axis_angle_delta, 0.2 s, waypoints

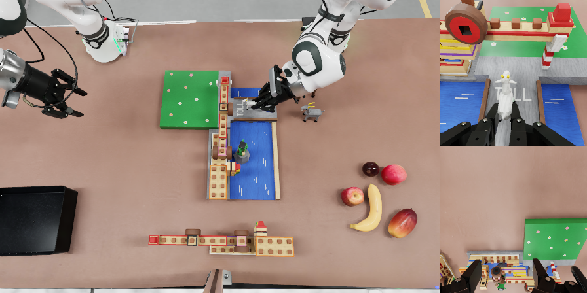R 462 -404 333, -1 48 -88, -100 0 1, 68. L 337 161 90, 1 -71 -71, -100 -1 -1, 19. Camera 855 34 1047, -33 -1 -94, 0 100 -2

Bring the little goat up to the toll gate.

right position: 0.0 0.0 0.0; gripper: 6.8
left position: 0.5 -1.3 -0.4; rotation: -0.76 0.57 -0.32 1.1; gripper: 0.0
